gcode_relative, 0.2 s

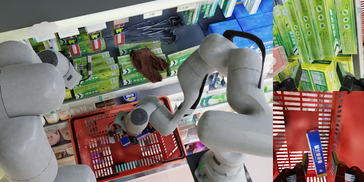R 345 -23 -300, 22 10 -97, 97 6 23, 54. L 502 173 107, 44 -12 -89, -88 17 -45, 77. Camera -268 113 1250, 47 -14 -87, -28 -96 0

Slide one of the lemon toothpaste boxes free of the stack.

T1 G91 G1 X-7.4 Y-7.0 Z28.0 A0.6 B1.2 C0.0 S53.7
T2 G91 G1 X0.9 Y0.0 Z-8.0 A-0.2 B0.2 C-0.4 S77.6
